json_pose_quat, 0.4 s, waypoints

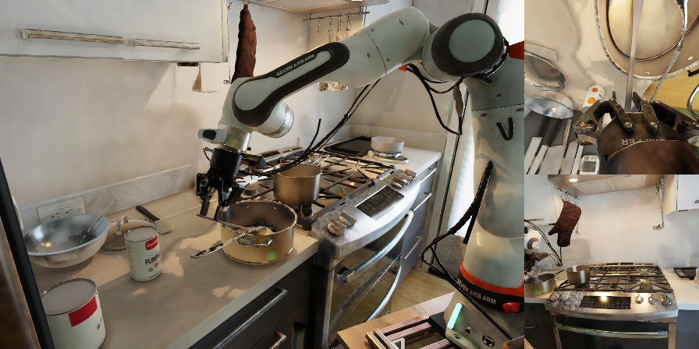R 321 570 139, -23 36 -90, -80 -59 -4, 43. Camera -367 687 481, 89 -33 -33, -34 -94 1
{"arm": {"position": [0.321, 0.570, 0.139], "rotation": [0.115, -0.873, 0.437, 0.186], "gripper": 0.043}}

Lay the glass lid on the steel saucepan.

{"arm": {"position": [0.361, 0.590, 0.167], "rotation": [0.244, -0.812, 0.471, 0.243], "gripper": 0.051}}
